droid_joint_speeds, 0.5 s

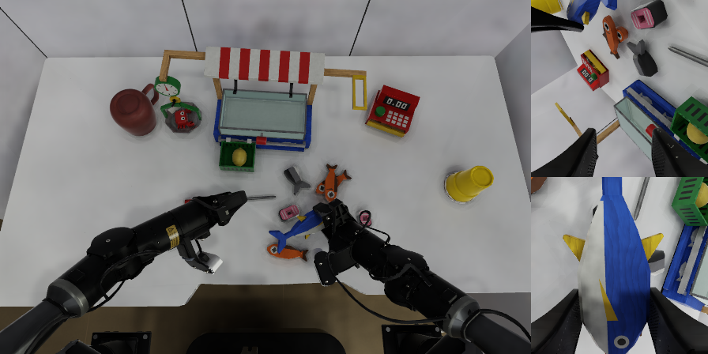R joints 35 76 -28 -62 1 -21, 261 -119 70, 56 41 -72, 65 32 69, 44. L joints -28 79 -36 69 -25 67, 287 57 140, 50 -73 -46, 18 61 -77, 38. Camera 127 2 757, 31 -1 -95, -2 -100 0

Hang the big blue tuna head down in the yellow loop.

[0.04, 0.03, 0.07, -0.10, -0.25, -0.25, 0.62, -0.11, 0.19, -0.03, 0.21, -0.21, 0.12, 0.61]
